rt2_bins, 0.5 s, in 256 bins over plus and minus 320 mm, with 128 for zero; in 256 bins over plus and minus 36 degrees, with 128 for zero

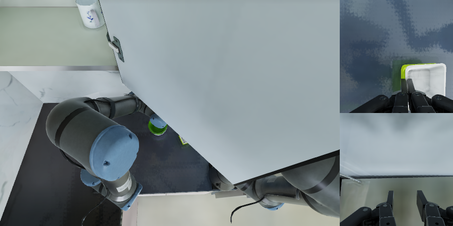R 379 -670 314, 50 0 -87, 1 -100 0, 33. L 241 -105 44, -22 -24 -94, -87 -38 30, 3. Camera -152 4 975, 49 -3 -87, -3 -100 2

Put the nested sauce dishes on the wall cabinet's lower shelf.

0 128 128 128 128 128 128 157 128 128 128 128 128 128 216
